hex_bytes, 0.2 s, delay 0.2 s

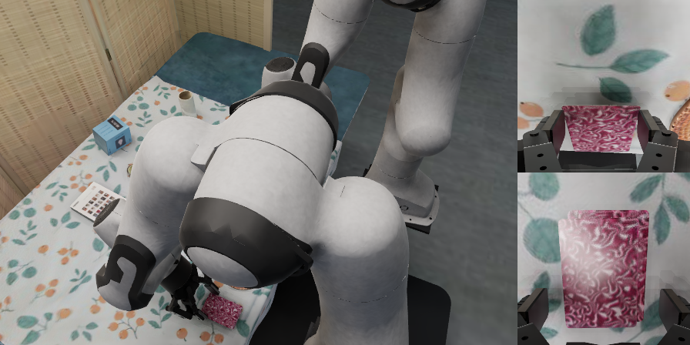R 51 906 782, 0 100 -1, 89 0 45, 79. L -118 893 319, 51 83 -22, 38 1 93, 52. Camera 926, 0 79 62, 100 0 0

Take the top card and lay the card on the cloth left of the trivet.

80080080080080080011F8018017FA80580380A817
